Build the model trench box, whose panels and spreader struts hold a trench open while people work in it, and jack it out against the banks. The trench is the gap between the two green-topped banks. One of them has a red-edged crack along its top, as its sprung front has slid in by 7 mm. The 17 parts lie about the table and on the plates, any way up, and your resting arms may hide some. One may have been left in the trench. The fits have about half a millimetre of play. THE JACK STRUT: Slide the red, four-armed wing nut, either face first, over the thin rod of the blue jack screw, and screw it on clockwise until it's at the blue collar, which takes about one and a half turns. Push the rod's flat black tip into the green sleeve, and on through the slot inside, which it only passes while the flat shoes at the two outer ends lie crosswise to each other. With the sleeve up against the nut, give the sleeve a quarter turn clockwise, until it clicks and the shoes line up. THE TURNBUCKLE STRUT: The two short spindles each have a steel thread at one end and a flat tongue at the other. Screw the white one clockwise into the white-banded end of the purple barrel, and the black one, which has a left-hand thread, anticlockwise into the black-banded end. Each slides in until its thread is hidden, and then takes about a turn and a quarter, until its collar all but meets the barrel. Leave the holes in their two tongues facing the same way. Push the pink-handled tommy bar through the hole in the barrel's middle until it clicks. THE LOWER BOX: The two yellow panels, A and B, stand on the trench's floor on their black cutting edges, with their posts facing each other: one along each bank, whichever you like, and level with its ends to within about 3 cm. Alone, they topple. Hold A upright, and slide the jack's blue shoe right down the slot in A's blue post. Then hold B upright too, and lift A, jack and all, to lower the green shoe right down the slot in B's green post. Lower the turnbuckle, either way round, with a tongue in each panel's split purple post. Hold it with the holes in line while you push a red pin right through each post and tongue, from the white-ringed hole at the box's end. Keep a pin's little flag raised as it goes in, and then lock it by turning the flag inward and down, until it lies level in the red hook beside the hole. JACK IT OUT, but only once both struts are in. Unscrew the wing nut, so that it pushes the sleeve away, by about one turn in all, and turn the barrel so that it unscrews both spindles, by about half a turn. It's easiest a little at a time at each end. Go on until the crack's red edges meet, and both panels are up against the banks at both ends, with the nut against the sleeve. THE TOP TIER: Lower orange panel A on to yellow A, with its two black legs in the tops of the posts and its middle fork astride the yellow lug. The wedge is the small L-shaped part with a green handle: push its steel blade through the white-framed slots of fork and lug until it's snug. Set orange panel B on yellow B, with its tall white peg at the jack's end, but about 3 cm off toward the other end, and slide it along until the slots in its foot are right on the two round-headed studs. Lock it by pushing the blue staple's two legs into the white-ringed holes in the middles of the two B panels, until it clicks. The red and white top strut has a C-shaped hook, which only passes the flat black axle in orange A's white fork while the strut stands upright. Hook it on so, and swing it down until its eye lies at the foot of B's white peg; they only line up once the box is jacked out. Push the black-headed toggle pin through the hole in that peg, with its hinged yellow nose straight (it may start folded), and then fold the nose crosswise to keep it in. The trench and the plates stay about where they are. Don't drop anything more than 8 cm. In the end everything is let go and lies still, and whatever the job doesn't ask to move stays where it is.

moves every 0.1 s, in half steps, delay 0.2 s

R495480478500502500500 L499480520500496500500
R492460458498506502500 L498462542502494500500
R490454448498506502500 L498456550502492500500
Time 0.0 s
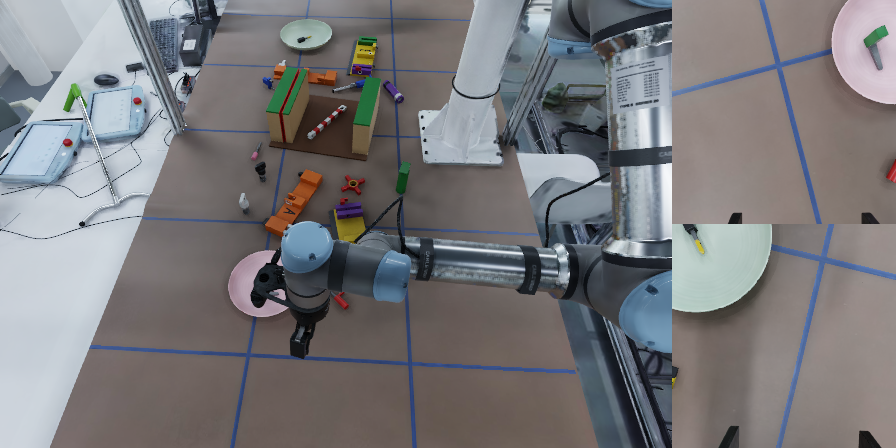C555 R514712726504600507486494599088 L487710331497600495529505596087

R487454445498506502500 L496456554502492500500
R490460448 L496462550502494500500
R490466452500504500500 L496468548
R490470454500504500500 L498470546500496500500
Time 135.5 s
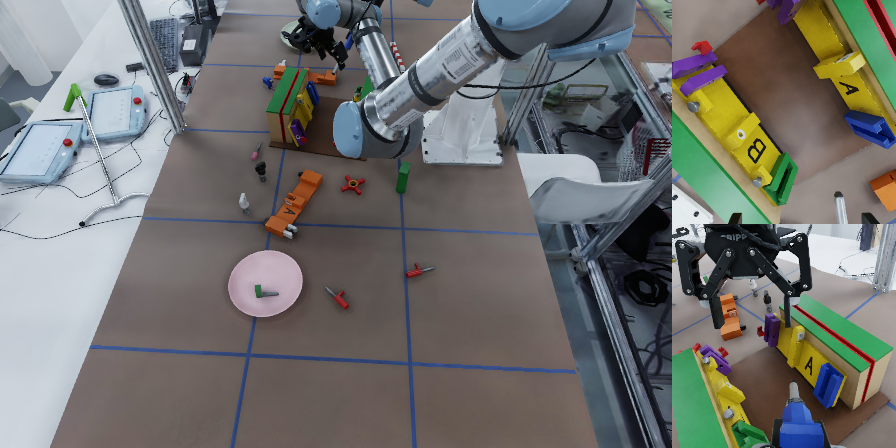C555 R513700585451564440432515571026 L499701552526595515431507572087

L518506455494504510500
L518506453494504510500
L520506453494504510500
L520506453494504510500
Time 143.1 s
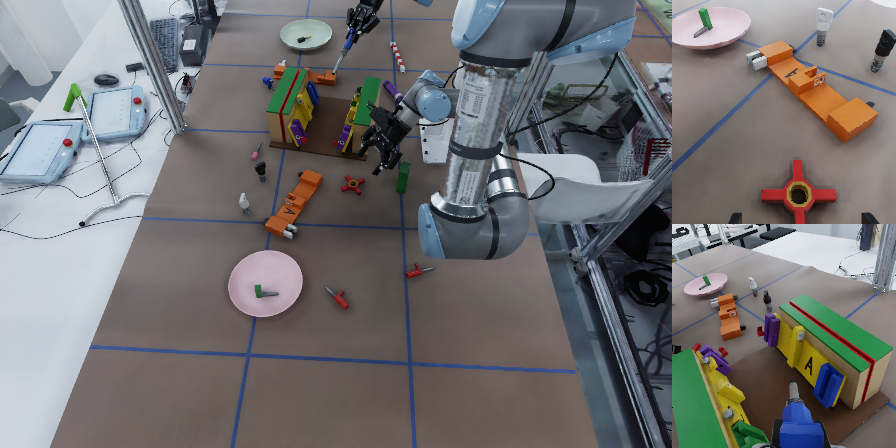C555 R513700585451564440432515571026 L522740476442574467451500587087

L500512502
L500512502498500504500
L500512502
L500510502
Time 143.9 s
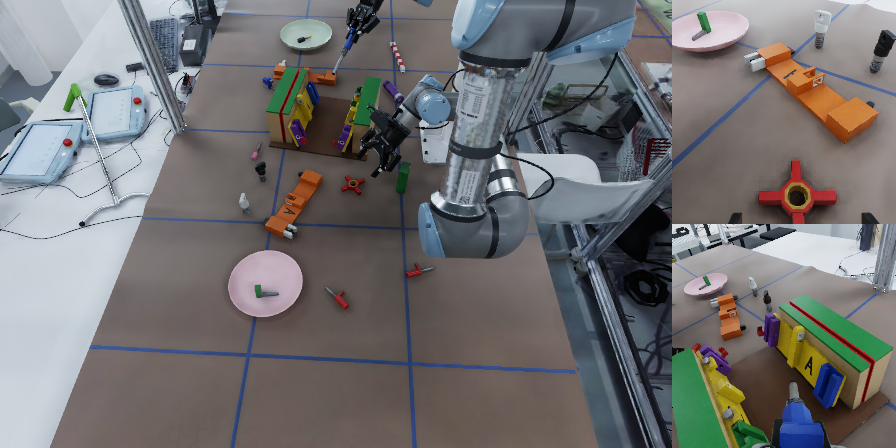C555 R513700585451564440432515571026 L521742476439572466451500587087

L502510502498502502500
L502510502
L502510502498500502500
L502508502
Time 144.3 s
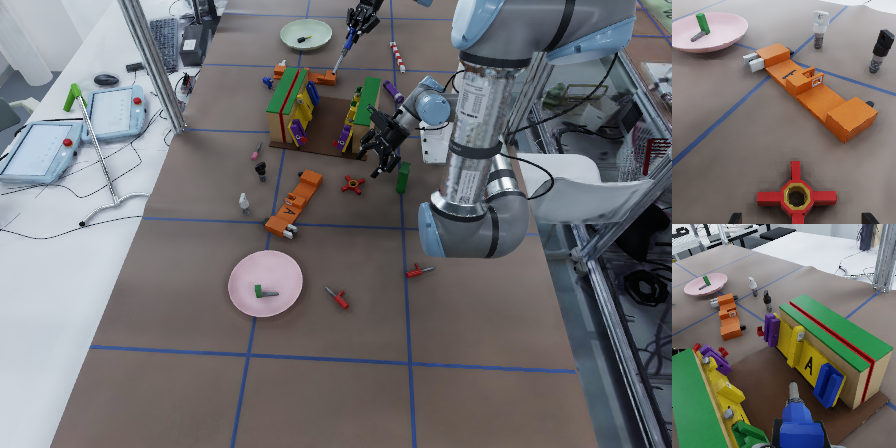C555 R513700585451564440432515571026 L521743476439571466451500587087

L502506504
L502506502
L502504502
L502504502
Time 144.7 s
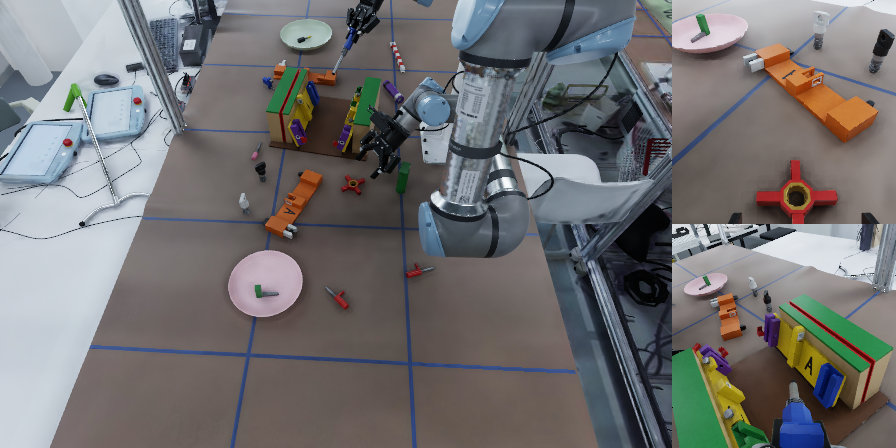C555 R513700585451564440432515571026 L521744476438571466451500587087

hold
hold
hold
hold
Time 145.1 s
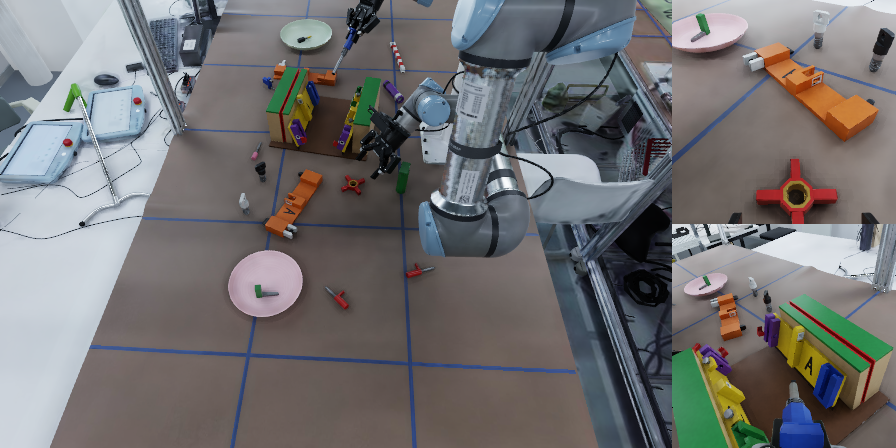C555 R513700585451564440432515571026 L521744476438570465451500587087

hold
L492508496
L486516493
L479524487
L473526483
L473528483
L477524485
L479522485
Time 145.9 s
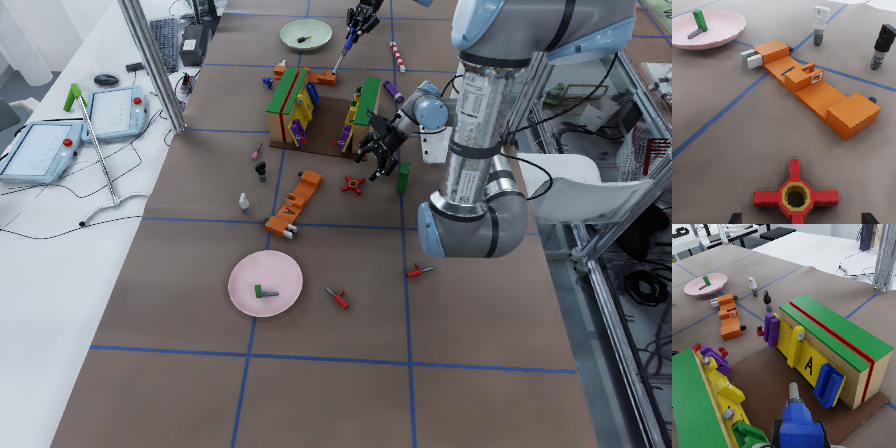C555 R513700585451564440432515571026 L519747475438571466452500587087

L479520487
L481520487
L481518487
L483518489
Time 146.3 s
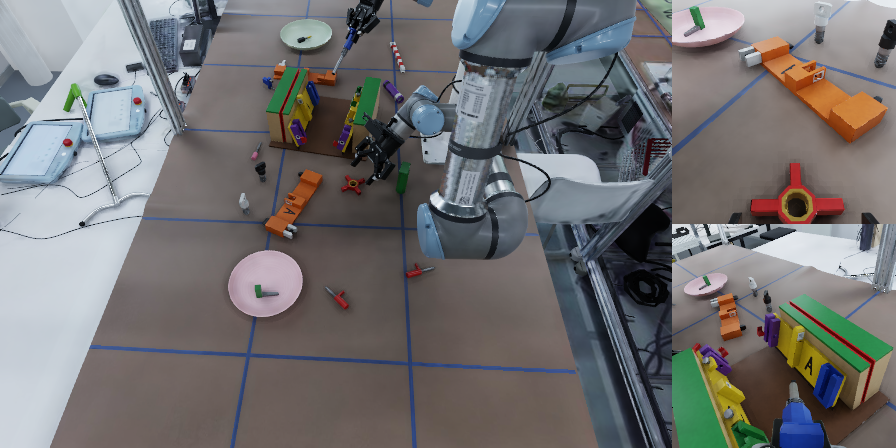C555 R513700585451564440432515571026 L517749474438571466452500587087

L483516489
L486514491
L486512491
L490510490
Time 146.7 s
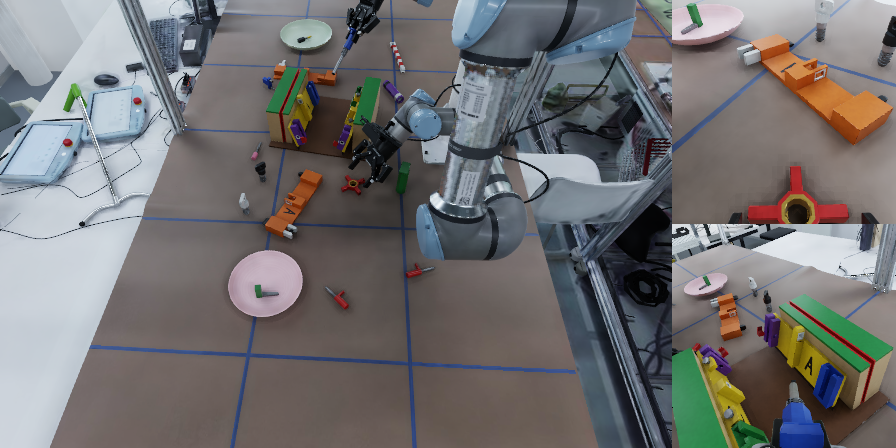C555 R513700585451564440432515571026 L515752473438571466452500587087

L490510492
L492508492
L492508492
L492508492
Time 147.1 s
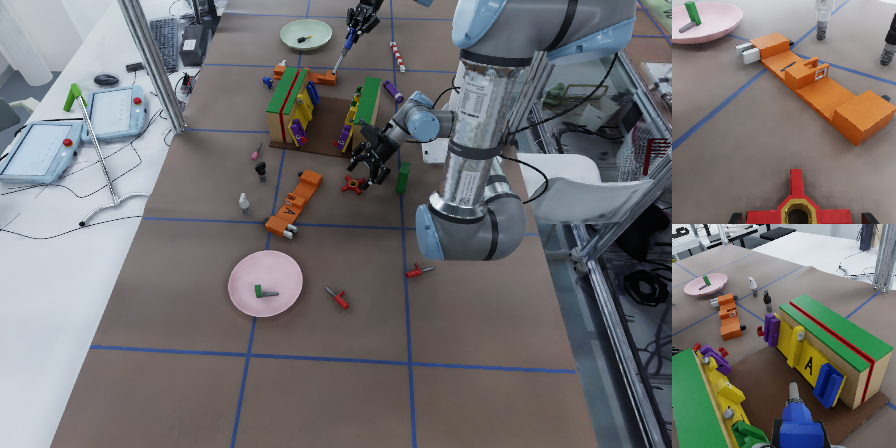C555 R513700585451564440432515571026 L514753473438571466452500587087

L492508492
L492508492
L492506492
L492506494
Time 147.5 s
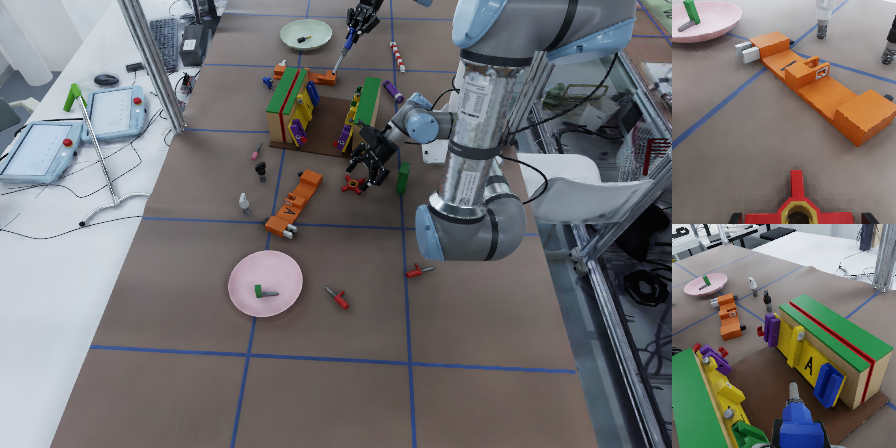C555 R513700585451564440432515571026 L513754472438571466452500587087

L494504494
L494504494
L494506494
L494506494
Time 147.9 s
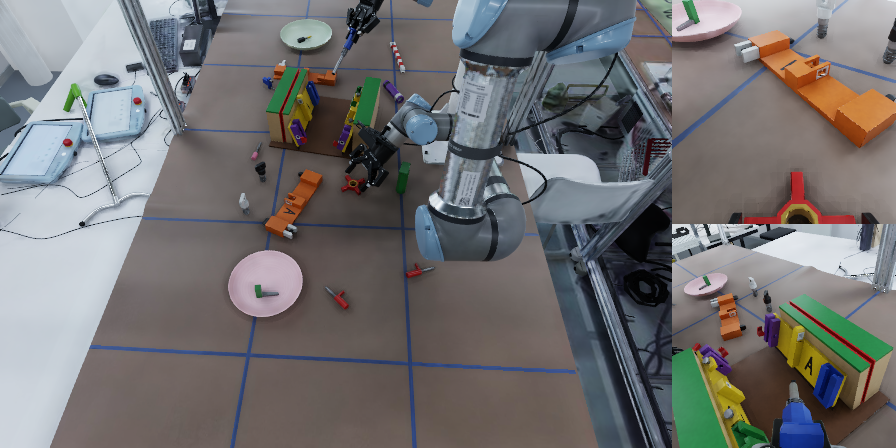C555 R513700585451564440432515571026 L513754472438571466452500587087

L492506494
L494504494
L494504494
L494504494
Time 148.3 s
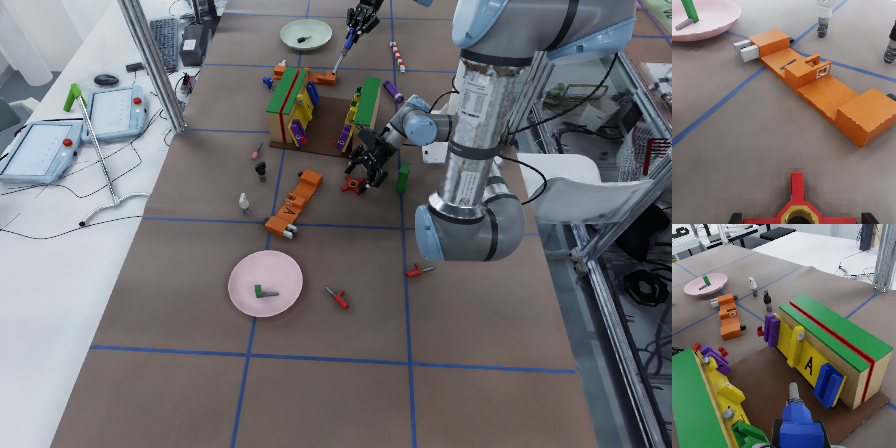C555 R513700585451564440432515571026 L512755472438571466452500587087

L494504494
L496502494
L496502494500500500460
L498500496500500500460
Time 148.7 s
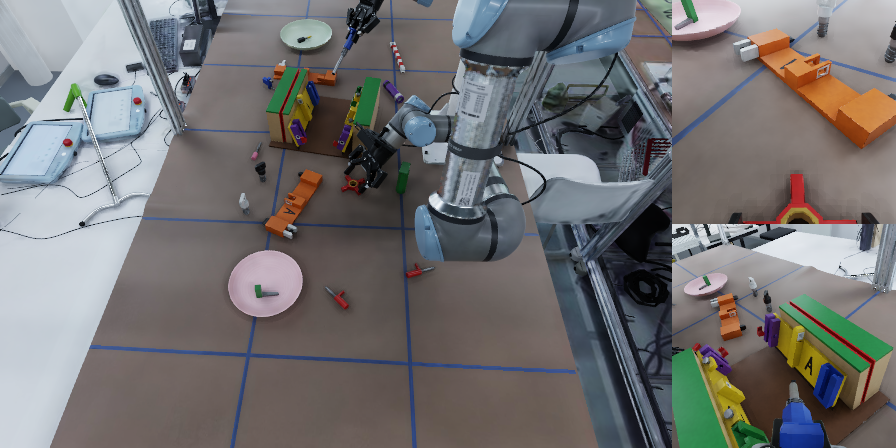C555 R513700585451564440432515571026 L512756471438571466452500588087

L498500496500500500460
L498500496
L498500498500500500460
L498500498500500500460
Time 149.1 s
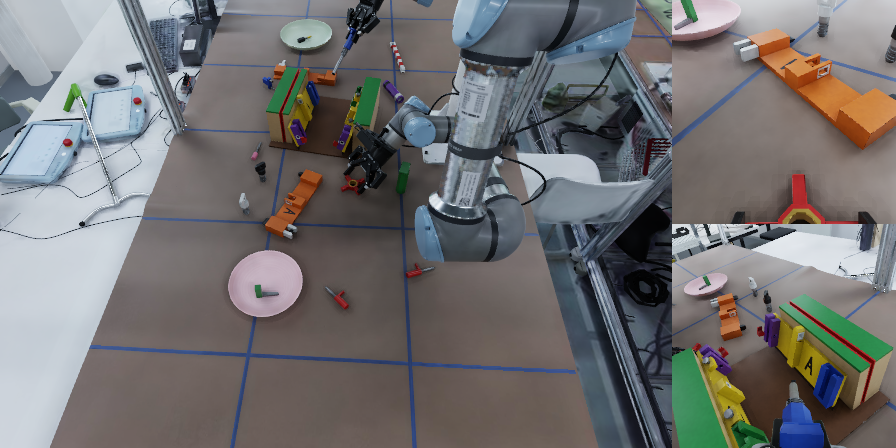C555 R513700585451564440432515571026 L511756471438571466452500588084

L500500498500500500460
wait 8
R500500500523472527490 L500490500
R500500500545442554490 L500480500
R500500500553432564490 L500468500
